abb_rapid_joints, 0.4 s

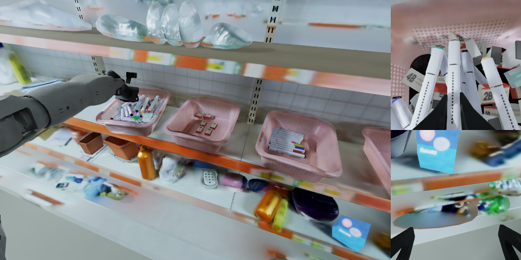R joints 5 -8 1 97 0 -40 -1, 600 -278 -201, 79 -8 -61, 1 -99 14, 89. L joints 63 78 -68 -59 88 39 0, 658 818 92, 65 23 -72, 34 -94 1, 13. Torso joints -43. Base. Head 33 36. Camera 112 80 546, 66 45 -59, 57 -82 1
T_ROB_R: MoveAbsJ [5.3,-7.9,0.8,97.0,-0.1,-39.9,-0.9], vmax, fine, tool0;
T_ROB_R: g_MoveTo 89.4;
T_ROB_L: MoveAbsJ [62.5,78.4,-67.8,-59.3,88.1,39.4,0.4], vmax, fine, tool0;
T_ROB_L: g_MoveTo 13.0;
Set_torso [-42.9];
Set_base [0.0,0.0,0.0];
Set_head [33.1,36.0];

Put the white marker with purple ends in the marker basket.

T_ROB_R: g_MoveTo 89.2;
T_ROB_L: MoveAbsJ [62.5,78.4,-67.7,-59.6,88.1,39.6,-0.1], vmax, fine, tool0;
T_ROB_L: g_MoveTo 0.0;
Set_head [32.9,36.0];
